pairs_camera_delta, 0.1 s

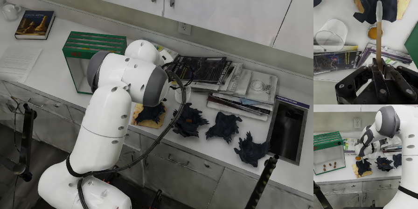R 1 -141 1426, 8 11 99, -99 -11 9, 12. Camera 1227, 0 -60 -80

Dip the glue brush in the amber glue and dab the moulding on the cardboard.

position x=+27 y=-23 z=-28 rotation rx=+0.0 ry=+0.8 rz=+1.9 grip=-12
